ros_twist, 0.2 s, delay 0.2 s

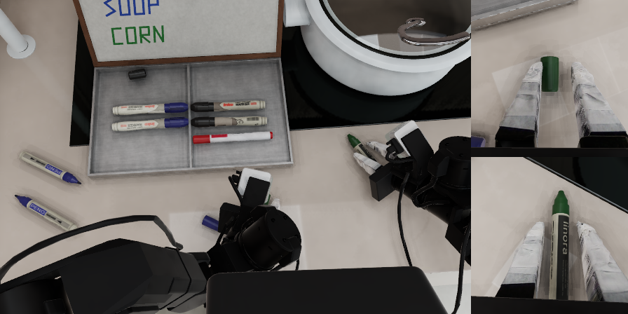R 349 -200 21, 71 45 -55, 54 -84 0, 32. L 262 -16 29, 68 -33 -66, -32 -94 13, 27. Camera 99 39 684, 35 -1 -94, -3 -100 0

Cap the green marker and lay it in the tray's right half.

right_twist: {linear: {x: 0.001, y: 0.002, z: 0.001}, angular: {x: 0.00, y: 0.00, z: 0.00}}
right_gripper: {position: 0.028}
left_twist: {linear: {x: -0.001, y: -0.001, z: -0.004}, angular: {x: 0.00, y: 0.00, z: 0.00}}
left_gripper: {position: 0.024}
